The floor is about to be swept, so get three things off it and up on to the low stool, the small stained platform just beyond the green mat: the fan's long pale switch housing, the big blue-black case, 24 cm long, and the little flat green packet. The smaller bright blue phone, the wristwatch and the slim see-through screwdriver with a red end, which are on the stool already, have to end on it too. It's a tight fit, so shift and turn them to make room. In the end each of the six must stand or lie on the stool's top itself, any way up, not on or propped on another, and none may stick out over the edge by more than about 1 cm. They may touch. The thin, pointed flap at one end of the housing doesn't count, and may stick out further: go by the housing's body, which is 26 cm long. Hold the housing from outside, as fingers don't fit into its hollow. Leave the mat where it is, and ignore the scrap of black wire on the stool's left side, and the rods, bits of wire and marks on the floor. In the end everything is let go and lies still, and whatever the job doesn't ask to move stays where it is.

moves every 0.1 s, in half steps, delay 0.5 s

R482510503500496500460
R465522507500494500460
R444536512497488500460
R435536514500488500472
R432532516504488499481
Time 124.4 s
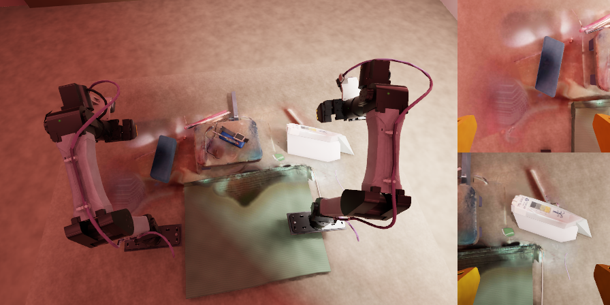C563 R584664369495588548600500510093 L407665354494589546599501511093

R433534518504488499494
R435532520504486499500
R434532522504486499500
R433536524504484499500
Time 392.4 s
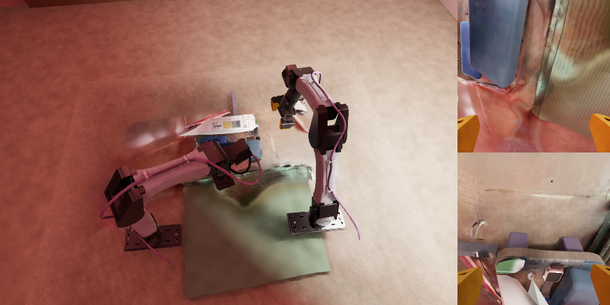C563 R550722404476597494524500403088 L489707338496594535533534412088

hold
hold
hold
hold
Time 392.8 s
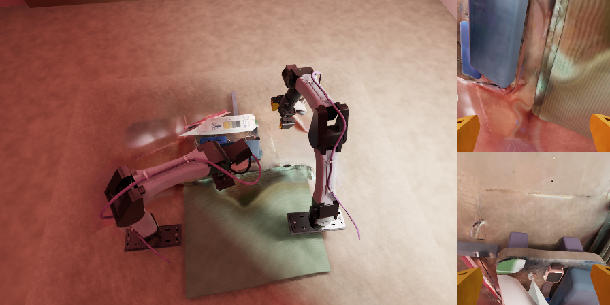C563 R550722405476597495524501403088 L489707338496594535533534412088

done
